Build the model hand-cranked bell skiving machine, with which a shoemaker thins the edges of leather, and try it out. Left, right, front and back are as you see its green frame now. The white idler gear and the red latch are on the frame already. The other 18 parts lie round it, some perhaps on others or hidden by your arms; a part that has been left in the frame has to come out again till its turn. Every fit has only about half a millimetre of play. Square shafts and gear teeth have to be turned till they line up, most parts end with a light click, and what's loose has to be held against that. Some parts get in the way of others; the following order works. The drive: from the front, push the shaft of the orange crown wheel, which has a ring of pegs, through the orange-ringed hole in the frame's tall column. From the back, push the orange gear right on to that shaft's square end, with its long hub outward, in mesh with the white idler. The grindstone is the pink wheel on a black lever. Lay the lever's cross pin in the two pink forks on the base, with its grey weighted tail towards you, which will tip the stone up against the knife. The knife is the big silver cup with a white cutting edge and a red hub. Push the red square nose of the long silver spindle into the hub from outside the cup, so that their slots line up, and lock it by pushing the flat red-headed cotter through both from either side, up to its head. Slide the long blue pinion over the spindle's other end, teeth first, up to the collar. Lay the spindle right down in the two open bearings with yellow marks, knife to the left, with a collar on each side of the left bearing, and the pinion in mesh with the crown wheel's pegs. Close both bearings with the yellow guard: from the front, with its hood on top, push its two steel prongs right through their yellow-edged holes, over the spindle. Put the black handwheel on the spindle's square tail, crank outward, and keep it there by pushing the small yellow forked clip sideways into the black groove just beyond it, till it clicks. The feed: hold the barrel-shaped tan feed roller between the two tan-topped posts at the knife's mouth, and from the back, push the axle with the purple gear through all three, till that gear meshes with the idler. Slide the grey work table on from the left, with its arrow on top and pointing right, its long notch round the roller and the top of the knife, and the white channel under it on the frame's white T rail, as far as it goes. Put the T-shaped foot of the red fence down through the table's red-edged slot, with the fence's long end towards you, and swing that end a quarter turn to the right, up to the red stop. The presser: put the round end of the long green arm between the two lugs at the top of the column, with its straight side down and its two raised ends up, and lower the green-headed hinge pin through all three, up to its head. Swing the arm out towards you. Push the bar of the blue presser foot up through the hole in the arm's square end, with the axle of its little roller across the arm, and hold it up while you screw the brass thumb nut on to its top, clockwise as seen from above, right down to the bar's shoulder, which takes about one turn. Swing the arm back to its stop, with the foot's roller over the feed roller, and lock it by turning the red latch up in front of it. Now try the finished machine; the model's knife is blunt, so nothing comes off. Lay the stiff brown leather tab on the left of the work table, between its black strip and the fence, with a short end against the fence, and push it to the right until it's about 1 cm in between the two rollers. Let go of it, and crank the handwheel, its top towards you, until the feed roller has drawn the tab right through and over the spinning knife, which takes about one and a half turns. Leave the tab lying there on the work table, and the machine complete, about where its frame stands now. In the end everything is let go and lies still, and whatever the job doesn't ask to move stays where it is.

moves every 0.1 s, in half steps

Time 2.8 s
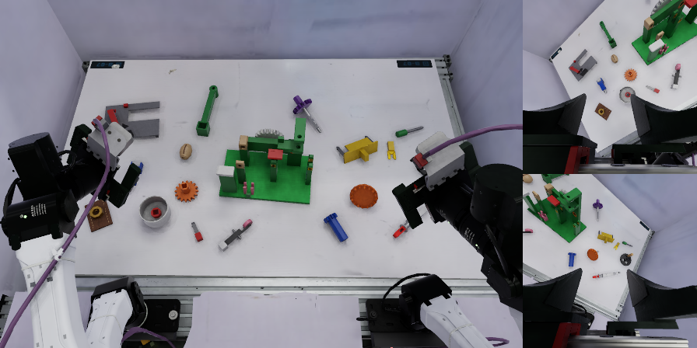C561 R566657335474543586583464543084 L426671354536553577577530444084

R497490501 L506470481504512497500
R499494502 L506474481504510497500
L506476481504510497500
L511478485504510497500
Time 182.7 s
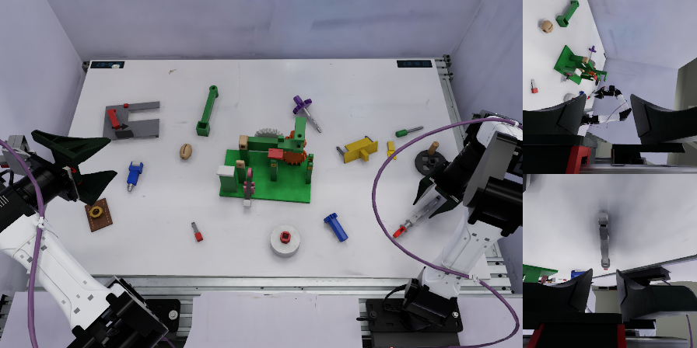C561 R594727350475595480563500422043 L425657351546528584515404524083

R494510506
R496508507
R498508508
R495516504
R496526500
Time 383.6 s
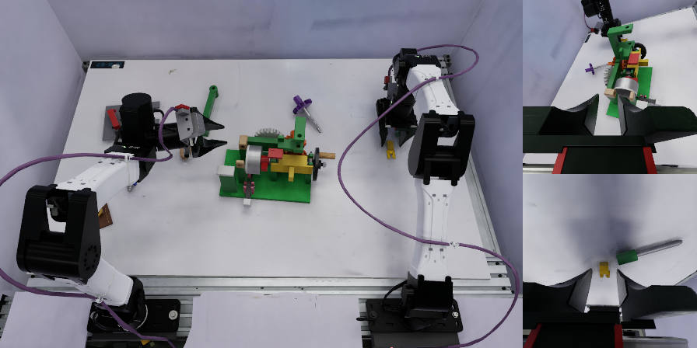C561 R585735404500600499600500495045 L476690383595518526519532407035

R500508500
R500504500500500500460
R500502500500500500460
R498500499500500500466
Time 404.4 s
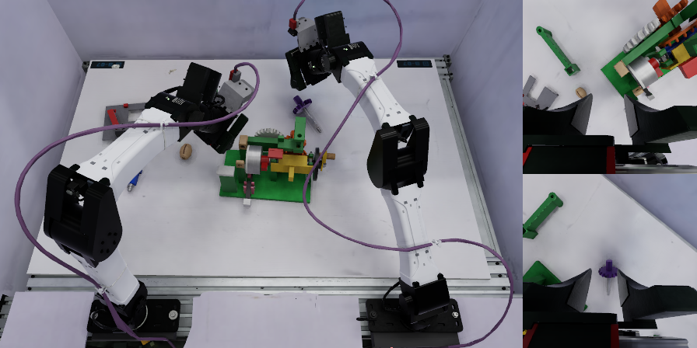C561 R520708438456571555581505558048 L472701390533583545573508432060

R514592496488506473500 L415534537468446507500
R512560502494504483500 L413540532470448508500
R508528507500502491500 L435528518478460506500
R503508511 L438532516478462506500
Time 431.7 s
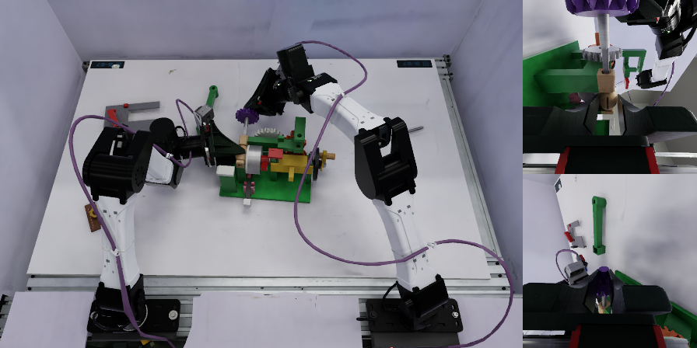C561 R486712420437564544568572492018 L486710384599500514501400499033

R503494504
R503498504
R503498504
R503498502
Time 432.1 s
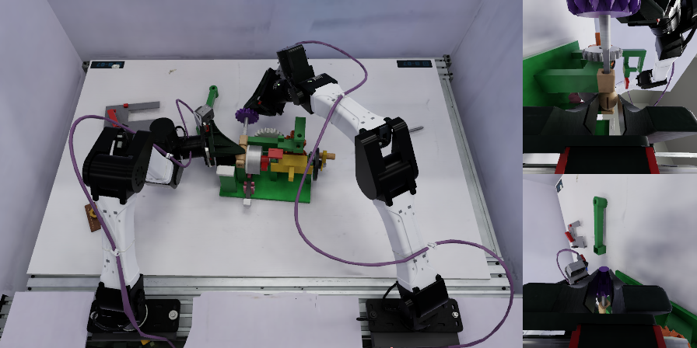C561 R486711420437564545568573492018 L486710384599500514501400499033

hold
R502498501
hold
R500500500
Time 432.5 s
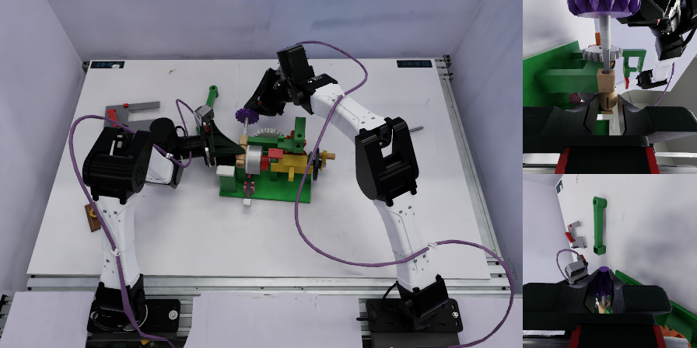C561 R486711419438564545568573492018 L486710384599500514501400499033

hold
R501500498
hold
R501500498
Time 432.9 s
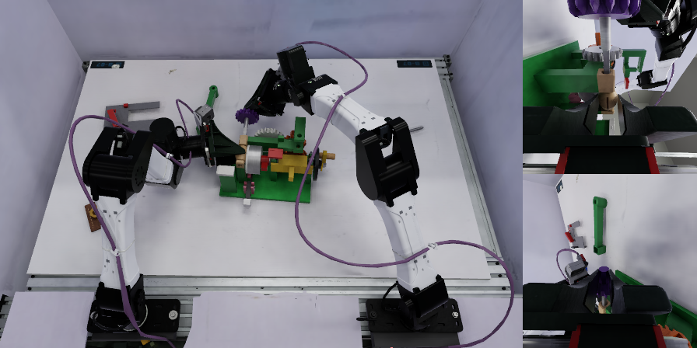C561 R486711419438564545568573492018 L486710384599500514501400499033

hold
R499500497
hold
hold
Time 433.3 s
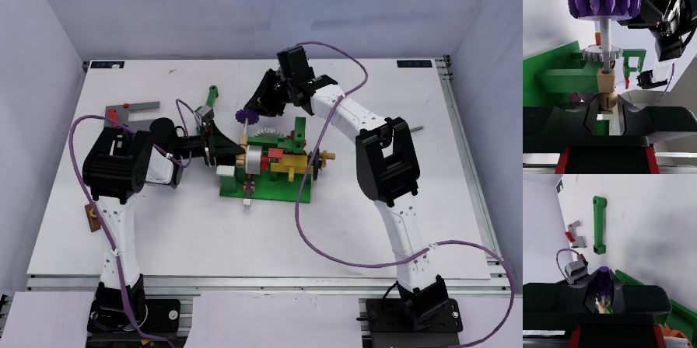C561 R486711419438564545568572492018 L486710384599500514501400499033

R499500497
hold
hold
R501500498
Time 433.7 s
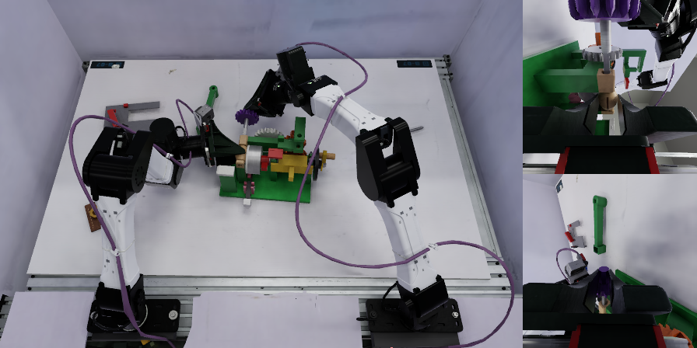C561 R486711419438564545568572492018 L486710384599500514501400499033

hold
hold
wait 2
R497500496
R497502494
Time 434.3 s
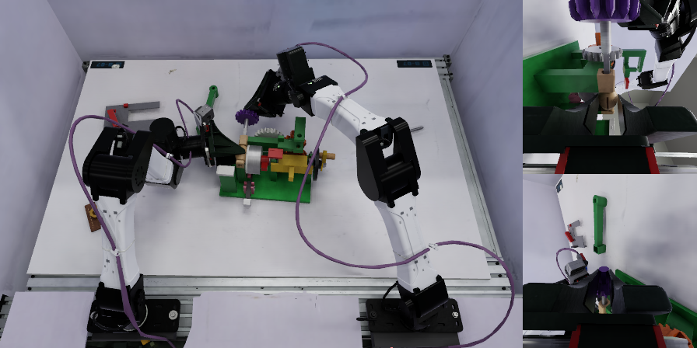C561 R486711418438564546568572492018 L486710384599500514501400499033

R496502491498498499490
R495502488
R494504485
R494504483496496500490
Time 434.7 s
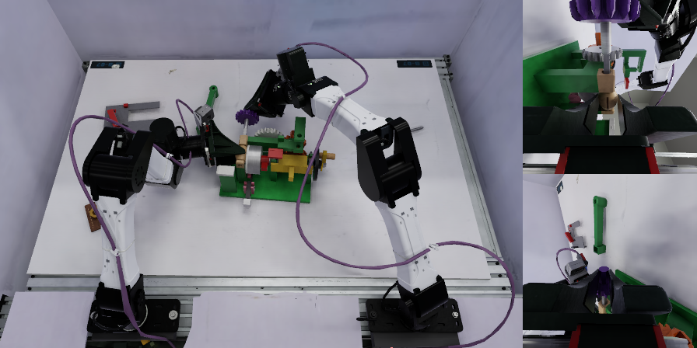C561 R486711418438563546569572492018 L486711384599500514501400499033

R492504482496496500490
R493506480495496502490
R494506478495496502490
R492506477493496501490
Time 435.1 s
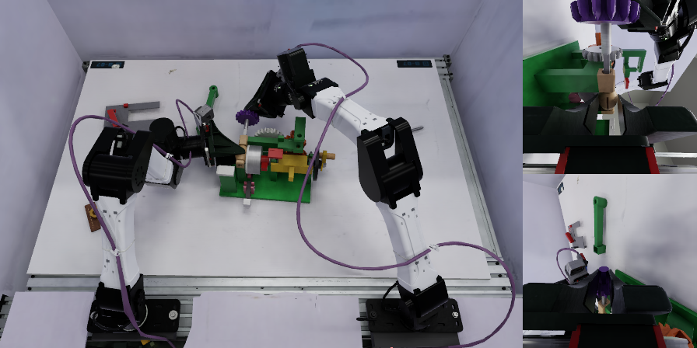C561 R487711418438563547568573492018 L486711384599500514501400499033

R492506477494494499490
R491506475494494499490
R491506472493494501490
R490506469493494501490
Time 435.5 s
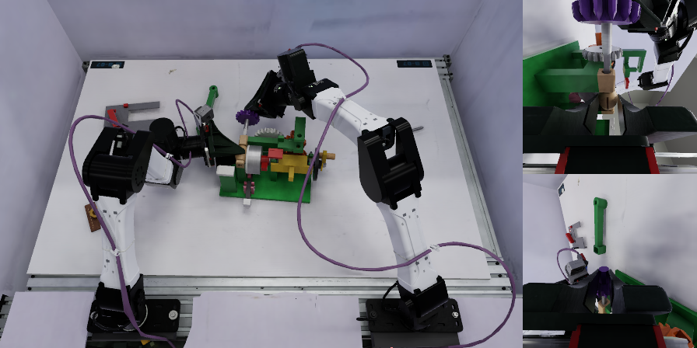C561 R487711418439562548568573493018 L486711384599500515501400499033

R489508466491494500490
R488508464491492500490
R488508464489492499490
R487510465489490499490
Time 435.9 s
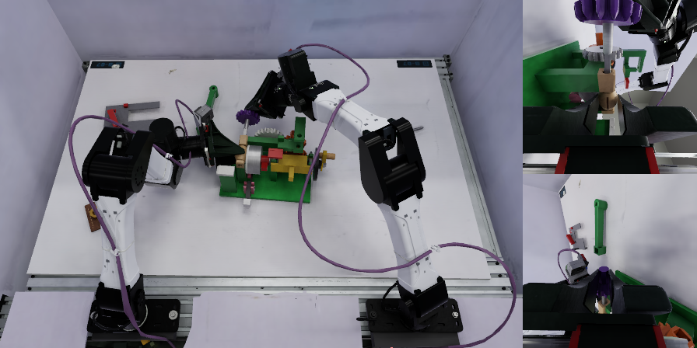C561 R487710418439562550568573493018 L486711384599500515501400499033

R486510464488490500490
R486510464488490500490
R487510465488490500490
R487510465488490500490
R487510465488490500490
R487512465488490500490
R491510472491492500490
R492508477491494500490
R496506482493494501490
R498506487494496499490
R500504491496498500490
R504502497497500501490
R506502501
R505500503500500500490
R504502505497498501490
R502504505496496500490
R499506506493494501490
R498508508491492500490
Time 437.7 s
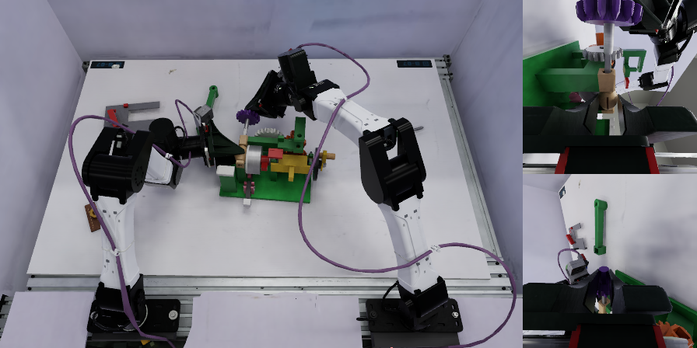C561 R487710418440563550569572493018 L485711384599501515501400500033

R496510507489490503490
R493514508488490509490
R492512507492492518490
R491512504493492524490
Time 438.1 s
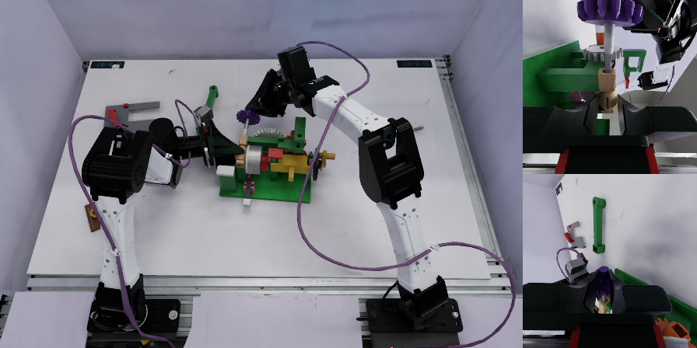C561 R487710418439564547569572492018 L485711384599501515501400500033

R490512501494492522490
R488512500494494519490
R490508501496496507490
R493506508500498496490
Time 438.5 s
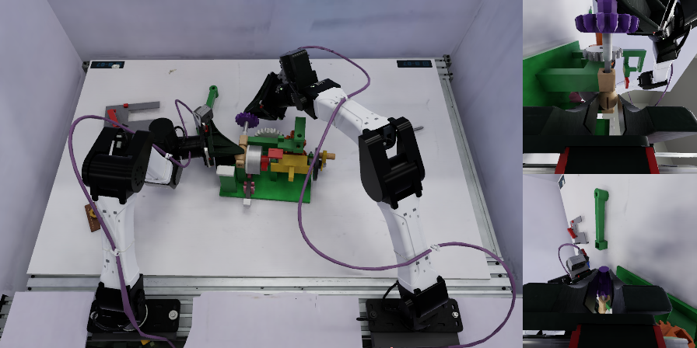C561 R486711416435562543566575492018 L485711384599500515501400499033

R492506509500500488490
R494504510501500482490
R497506514501500478490
R497506514500500479490
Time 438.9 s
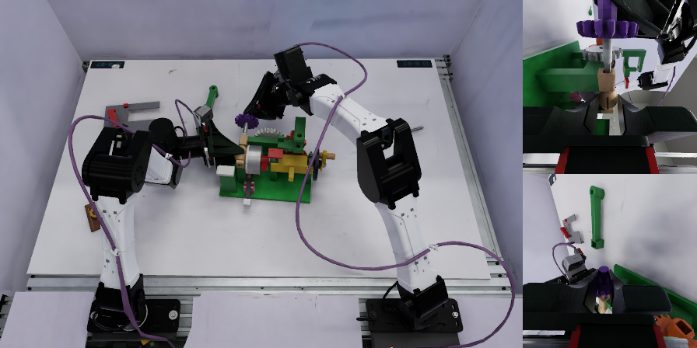C561 R486711415441568543573568492018 L485711384599500515501400499033

R499508513499502497490
R502506513502502517490
R499506511502502522490
R498506508502502517490
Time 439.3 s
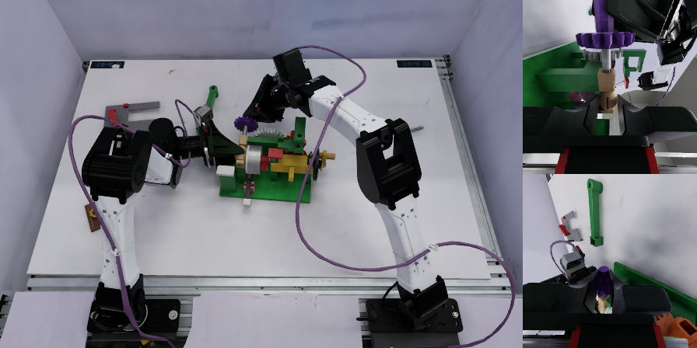C561 R486712413439568540571570490018 L485711384599500515501400499033

R496498516506502510490
R498498520508502507490
R499498518506504506490
R500498516506504506490
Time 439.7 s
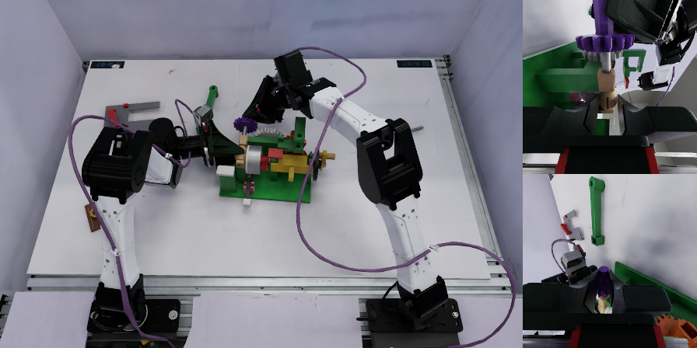C561 R485712413437567541570571491018 L485711384599500515501400499033

R499500513504504505490
R500500512504504505490
R500500509505502503490
R499500506505502503490
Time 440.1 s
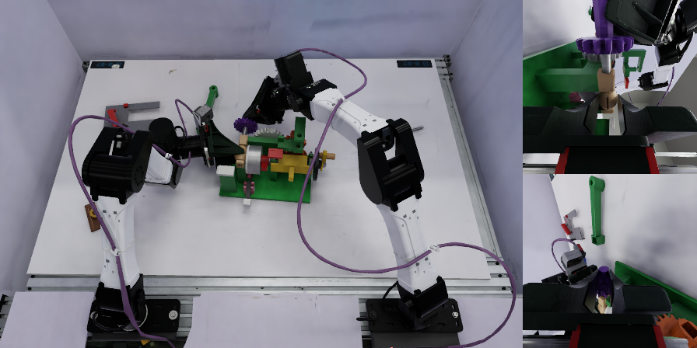C561 R485712412437566541569571491018 L485710384599500514501400499033

R498500508505502503490
R498500512505502503490
R498500515505502503490
R500498516505502503490
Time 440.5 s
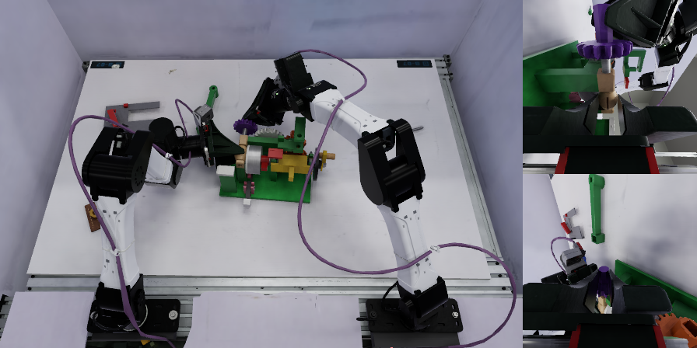C561 R485712411437566540569572491018 L485710384599500514501400499033

R500498516505502503490
R499498518507502504490
R500498516505502503490
R500500516505502503490
R500498516505502503490
R500498516505502503490
R498498515505502503490 L500500500498500499517
R499498513505502503490 L500500500498500499517
R498498512 L500500500498500499516
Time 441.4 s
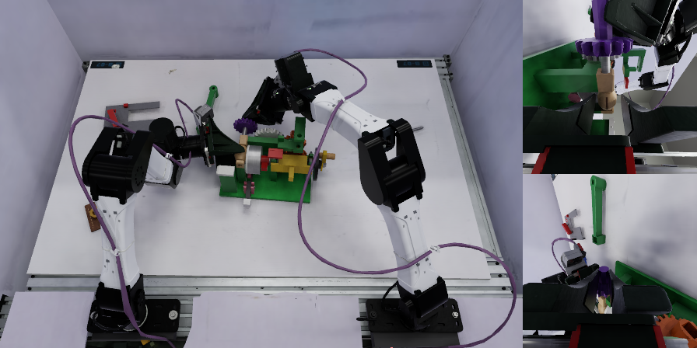C561 R485711412437565542569572492018 L486710384599500514500400498048

R497500510
R498502503 L493498505
R498502503 L487494507
R500502504 L487494507
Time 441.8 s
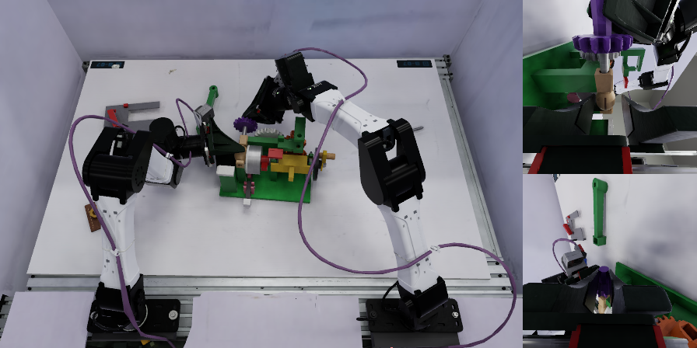C561 R485711412436564542569572493018 L486710384599500513500400498049

R500502504 L487494507
R498502503 L490496506
R498502503 L490496506
R498502503 L491496509
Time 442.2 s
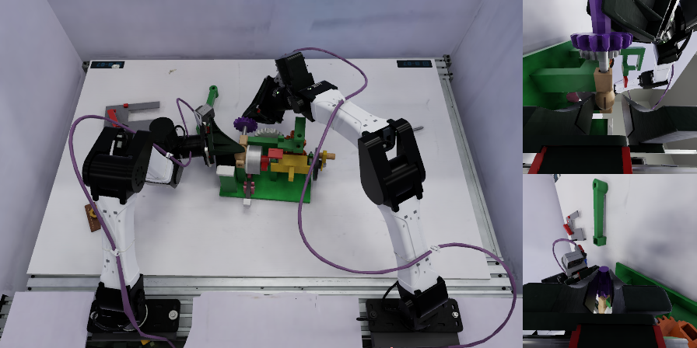C561 R485711412436564542568573493018 L486710384599500512500400498049

L491496509
L476494510
L464494507
R498502499 L453492506
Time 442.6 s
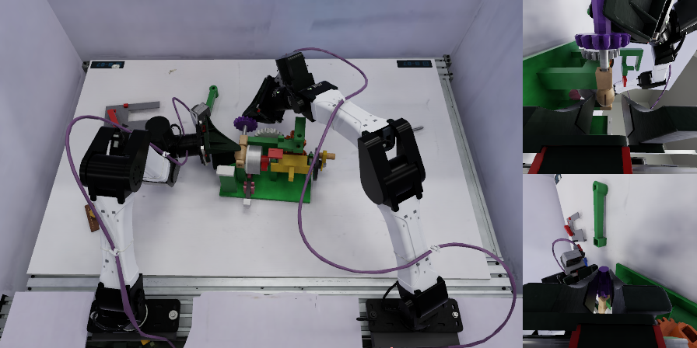C561 R485711413436564543568573492018 L482709385599500514500400499049

R499502497 L452490503
R500500496 L462490499
R499502493497498496490 L478494494
R500502488497496494490 L490496494
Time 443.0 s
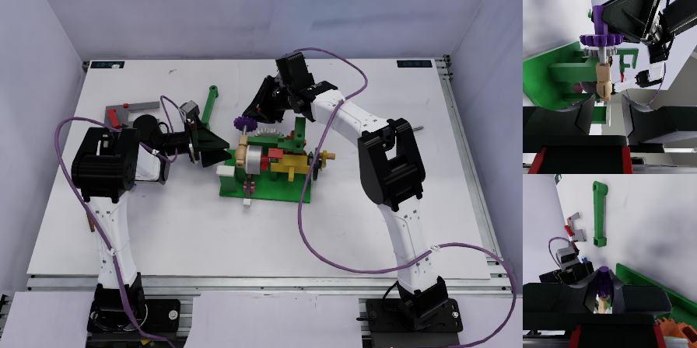C561 R485711413436564543568573492018 L477709386599500515500400499049

R496504486498496492490 L498496495
R493508484498494492490 L500496496
R493508484498494492490 L499496497
R494508485498494492490
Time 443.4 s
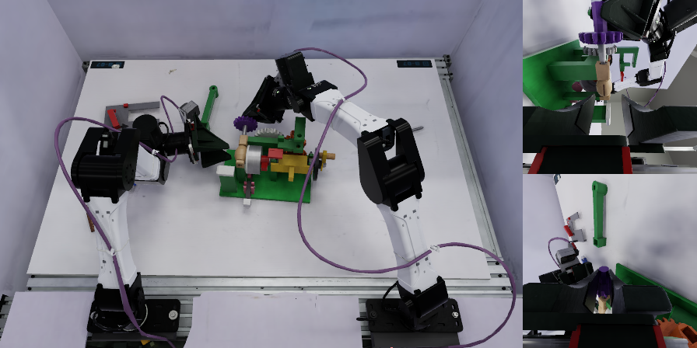C561 R485711413436564543568573492018 L476708386599500514500400499049

R494506485498494492490
R495506484499494493490
R497504485499496490490
R499500486499496486490
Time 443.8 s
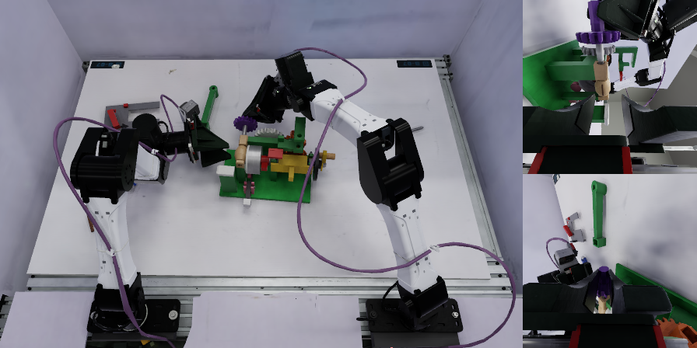C561 R485711413437565543569572492018 L476708385599500513500400499049

R502498485498498483490
R504498484496498482490
R504498484496498482490
R503500483495496481490
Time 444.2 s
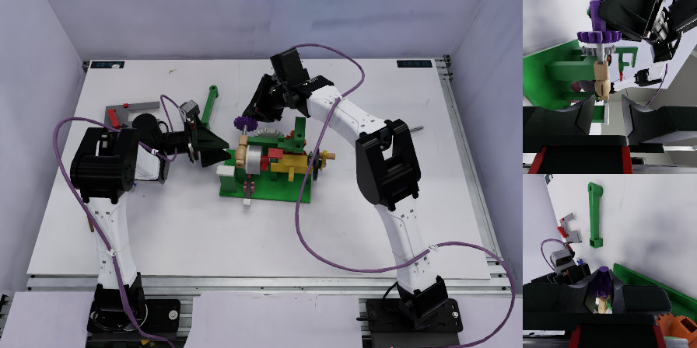C561 R485711413443570543574566492018 L476708385599500513500400499049

R503500483495496481490
R502502480494496483490
R502500480494496483490
R503502479494496483490
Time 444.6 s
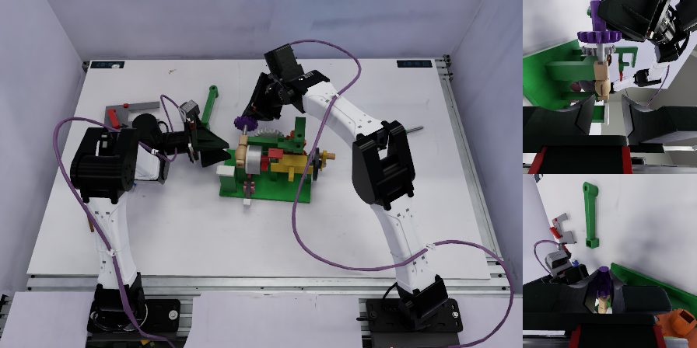C561 R486711413448574543579560491018 L476708385599500513500400499049

R503502479494496483490
R501502478494496483490
R502502476493496480490
R502502476492496482490
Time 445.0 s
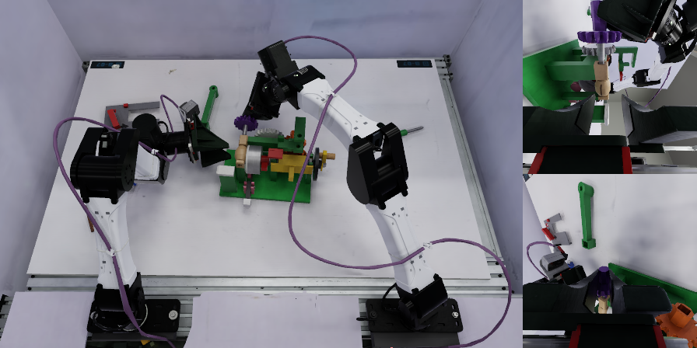C561 R486711413455578543584554490018 L476708385599500513500400499049

R502502476492496482490
R501504473491496483490
R501504473492496486490
R501504473493494492490
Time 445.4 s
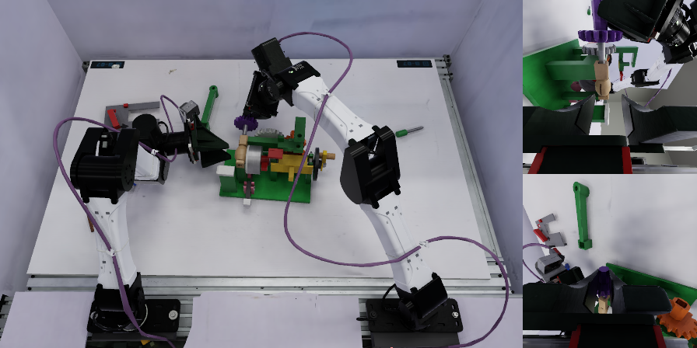C561 R486711413460581543587548490018 L476708385599500513500400499049

R500502475491494495490
R500504475493494496490
R500504475492494498490
R500502475492494498490
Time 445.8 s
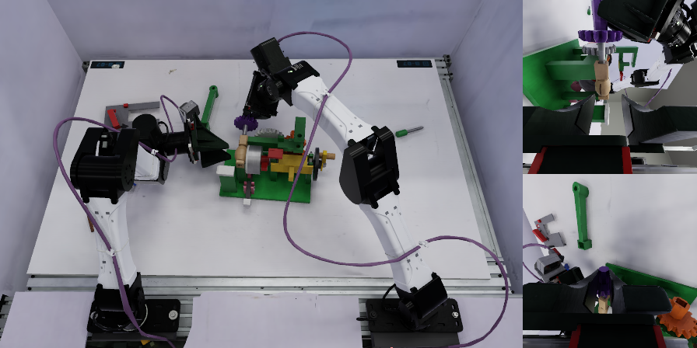C561 R486711413461581543587548490018 L476708385599500514500400499049

R500504475492494498490
R500504475492494498490
R501502478492496498490
R504502481494496499490
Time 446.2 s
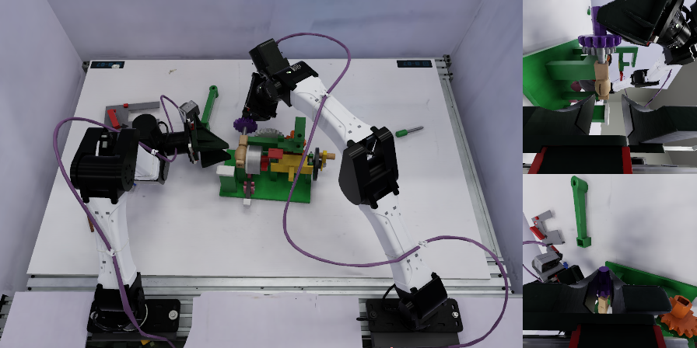C561 R485711412461582541588547490018 L476708385599500514500400499049

R505500487
R503500490
R503498490
R505500491
R505500491
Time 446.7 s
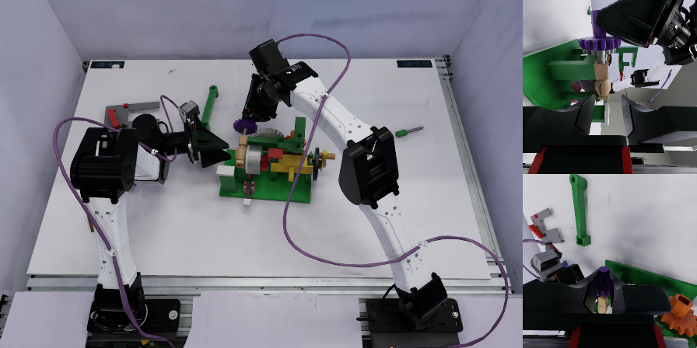C561 R485712411460583540588547490018 L476708385599500514500400499049

R504498493
R505496503
R507496504
R507496504
R507496504
R507496504
R505496503
R505496503
R505496503
R505496503
R503496502502502497490
R504496500
R503496499501502494490
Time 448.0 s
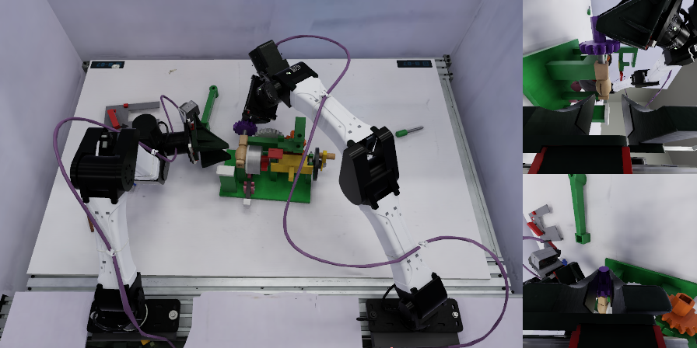C561 R485712410460583539588547490018 L476708385599500514500400499049

R504498497501502494490
R502498497501502494490
R500500496501502494490
R501498498502502492490
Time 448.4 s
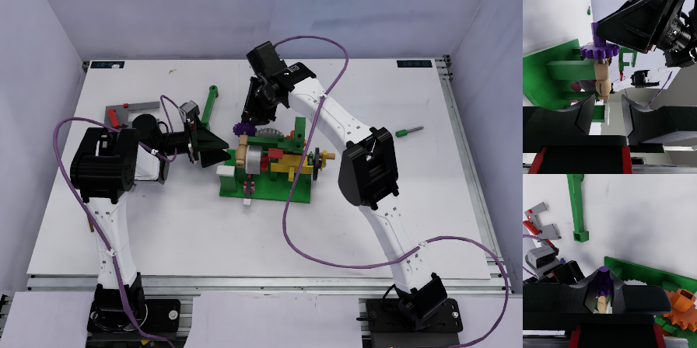C561 R485712408462584538589544490018 L476708385599500514500400499049

R501498503504502493490
R503498504502502492490
R502498505502502492490
R502500505502502492490
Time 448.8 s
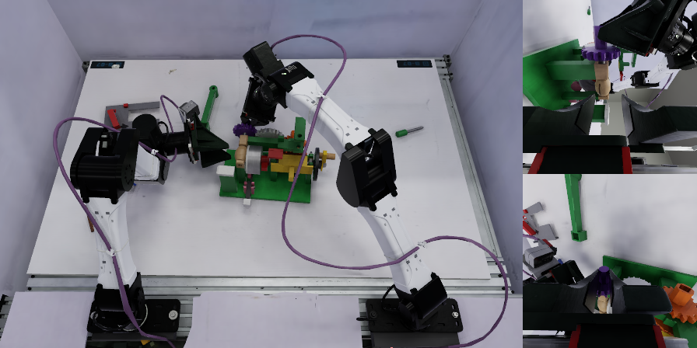C561 R485711407466586539591541489018 L476708385599500514500400499049

R500502504501500494490
R498502503
R499502502
R498502499
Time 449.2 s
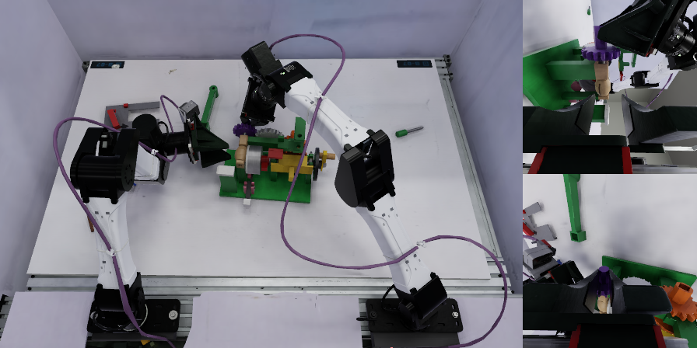C561 R485711407468586540591539489018 L476708385599500514500400499049

hold
R497502496500500496490
R498502495
R498502495
R497502494
R497502494
R497502494
R497502494
R498502495
R498502495
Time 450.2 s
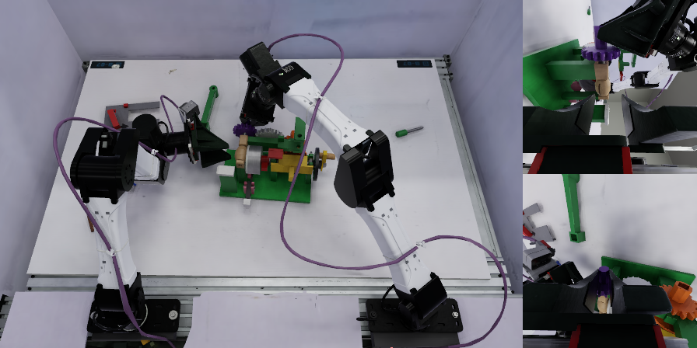C561 R485711407469586541592538489018 L476708385599500514500400499049

R498502495
R498502495
R497502496
R503500499
R505498503500500500490
R503500502499500502490
R503500499498500503490
R505502496495498504490
R502504492493498505490
R501504489493496505490
R500504484493496505490
R496506479490496506490
R494506474490494506490
R494506474490494506490
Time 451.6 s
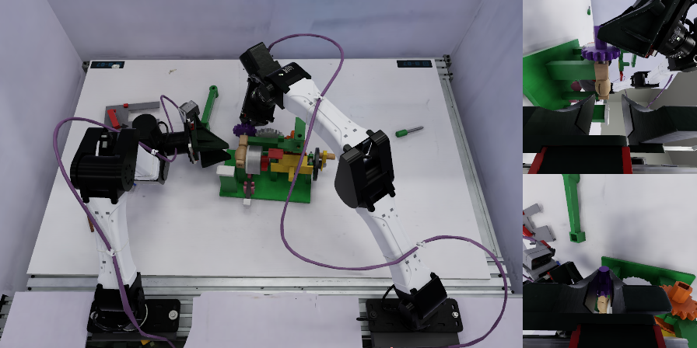C561 R485711407469586541592538489018 L476708385599500514500400499049

R493508468488494505490
R491510463486492504490
R491510463484492505490
R489512457482490504490
R488512452482490504490
R487514449479490504490
R486516444477488503490
R486516439476488502490
R486516439477488503490
R486516439477488503490
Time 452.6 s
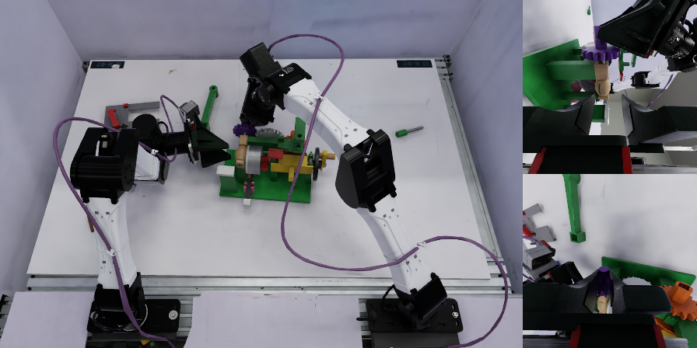C561 R485711407469585542592538489018 L476708385599500514500400499049

R486516439477488503490
R486516439477488503490
R488516440476488502490
R486516439476488502490
R485516441477488503490
R486516439476488502490
R493512459483492502490
R500510475488494500490
R499508477488496500490
R502504488493498501490
R505502496497500501490
R507500504500500500490
R507500504
R507502504497500498490
R506502506494498499490
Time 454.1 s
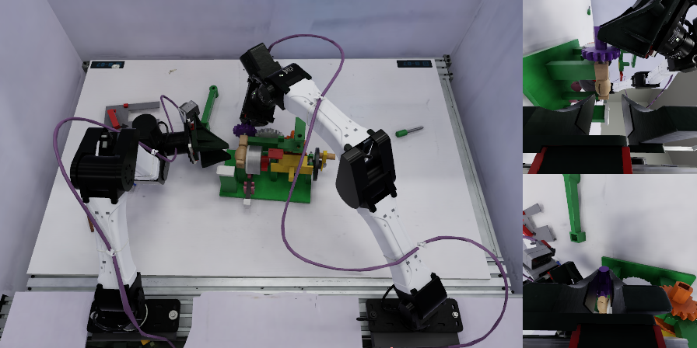C561 R485711407469586541592538489018 L476708385599500514500400499049

R506502510494498499490
R507504508493498501490
R506504510
R506504510
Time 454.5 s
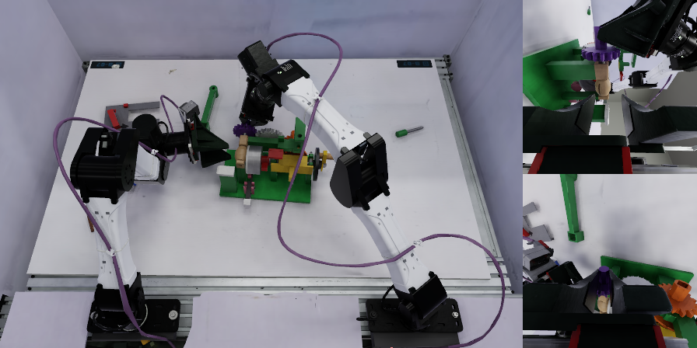C561 R485711407471587539593536489018 L476708385599500514500400499049

R504502509
R506502510
R504502509
R502502508
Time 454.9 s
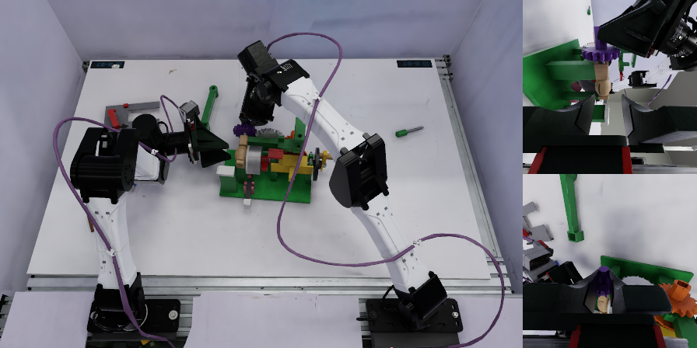C561 R485711407471587539593536489018 L476708385599500514500400499049

R502502505
R500502504
R501504503
R499504502
R500504500
hold
R498504499
R499504497
R499504497
